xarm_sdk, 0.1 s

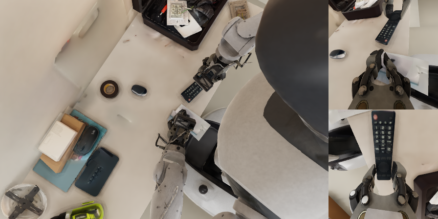R 207 -170 36, 10 36 -93, 96 -26 0, 44. L 216 -5 25, 29 -89 -35, -95 -23 -21, 0. Camera 202 155 954, 9 -14 -99, -85 -52 0
right.set_servo_cartesian([207.1, -170.2, 35.7, 179.9, -22.0, 74.8])
right.set_gripper_position(309)
left.set_servo_cartesian([215.8, -5.3, 25.3, -149.6, -65.9, -104.6])
left.set_gripper_position(0)

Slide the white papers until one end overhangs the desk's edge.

right.set_gripper_position(0)
left.set_servo_cartesian([207.9, -1.1, 17.7, -152.5, -65.0, -101.9])
